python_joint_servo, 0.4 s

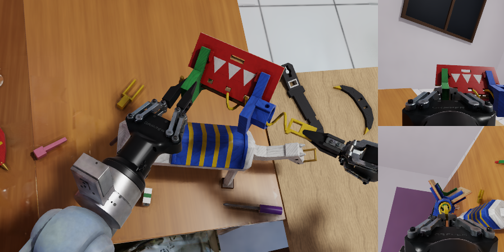R joints 6 18 -63 115 147 -7 -9, 490 -65 291, 55 80 -24, 0 -29 -96, 6. L joints 39 -36 14 -105 -67 -4 -2, 585 107 262, 81 -57 -10, -53 -80 27, 14. Camera 294 213 872, 34 -16 -93, -6 -99 14
right.servo_j([0.096, 0.314, -1.101, 2.000, 2.573, -0.119, -0.155])
right.gripper.move(0.006)
left.servo_j([0.689, -0.630, 0.249, -1.835, -1.176, -0.062, -0.032])
left.gripper.move(0.014)

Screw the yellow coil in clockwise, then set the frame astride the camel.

right.servo_j([0.094, 0.315, -1.101, 2.002, 2.574, -0.116, -0.153])
right.gripper.move(0.032)
left.gripper.move(0.000)
